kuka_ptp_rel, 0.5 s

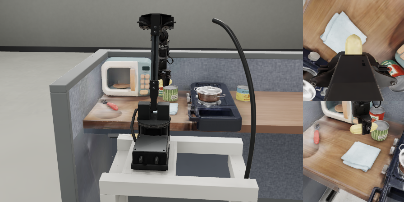R joints -1 17 3 3 71 -134, 352 -4 101, -1 0 -100, 76 65 0, 31. Camera -938 -78 473, 94 9 -33, 9 -100 -1

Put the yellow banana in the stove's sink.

PTP_REL {A1 -23.09, A2 -14.39, A3 13.49, A4 -0.10, A5 1.26, A6 -1.67}
GRIP(25.8)
